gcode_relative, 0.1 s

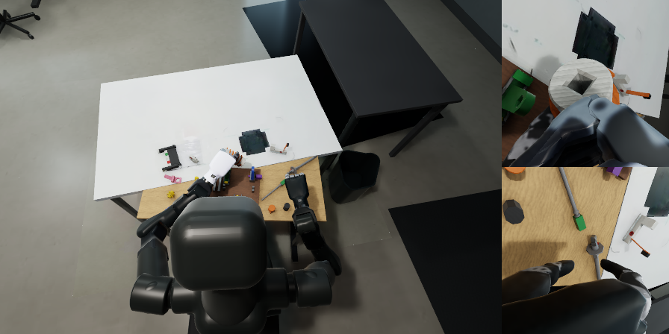R 408 -233 166, 49 0 -87, 82 33 47, 28, tips -22 106 164, -24 154 181, -27 98 112, -46 102 113, -63 103 107. L 534 11 169, 52 -43 -74, 35 -68 64, 53, tips 47 100 159, 49 174 163, 42 111 102, 62 113 95, 77 117 89. Camera -27 -37 1125, 47 -3 -88, -4 -100 2

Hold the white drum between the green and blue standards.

T1 G91 G1 X0.0 Y0.0 Z0.0 A0.0 B0.0 C0.0 S33.4
T2 G91 G1 X-2.7 Y-3.9 Z1.1 A-4.6 B0.7 C1.3 S3.5
